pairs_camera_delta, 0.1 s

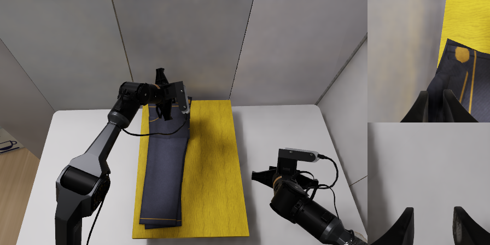R 287 145 753, 30 -8 95, 95 8 -29, 29. L -29 -93 872, 44 -8 90, 16 99 1, 11. Camera 941, 0 -53 -85

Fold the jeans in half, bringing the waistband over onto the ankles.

R: position x=+0 y=+0 z=+0 rotation rx=+0.0 ry=-0.1 rz=+0.0 grip=+1 | L: position x=+8 y=-9 z=-72 rotation rx=+8.1 ry=+1.9 rz=+0.5 grip=-11
